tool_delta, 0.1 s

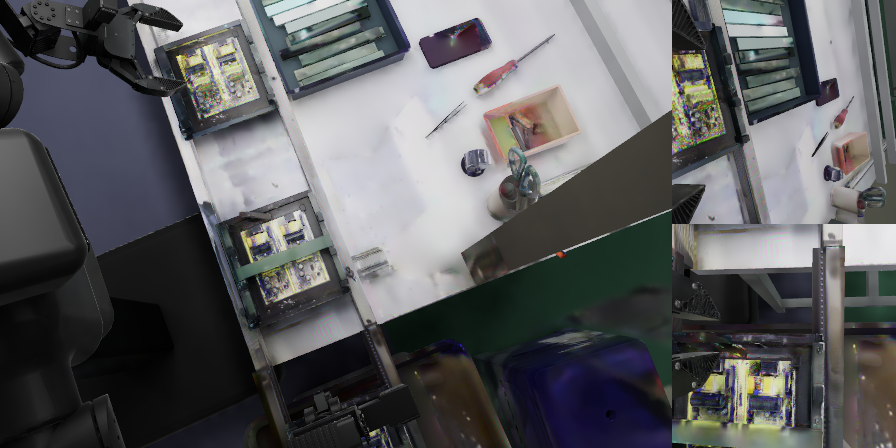R -6 937 -140, 0 100 1, 37 1 -93, 31. L -259 874 485, 80 59 11, 11 4 -99, 108. Camera 1076, 0 98 20, 100 0 0

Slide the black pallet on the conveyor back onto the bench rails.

R501501500499500500499
